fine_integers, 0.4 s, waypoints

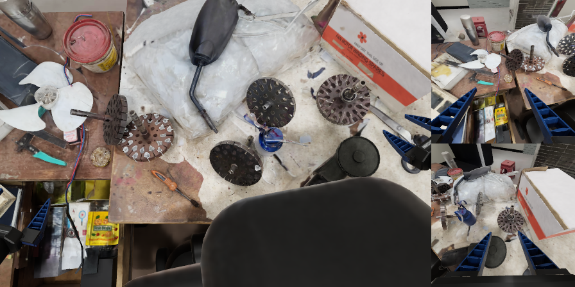R 242 -390 208, 70 31 -64, 40 -92 -1, 58. L 234 418 203, 73 -31 -61, -37 -93 2, 101. Camera 148 28 863, 19 -4 -98, -18 -98 0
24219,-39026,20808,-26386,-5509,-12259,5827,23390,41794,20329,26173,-4977,12853,10100

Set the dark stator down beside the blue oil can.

24884,-24824,19469,-26529,-8521,-6789,5176,23390,41794,20329,26174,-4977,12853,10100
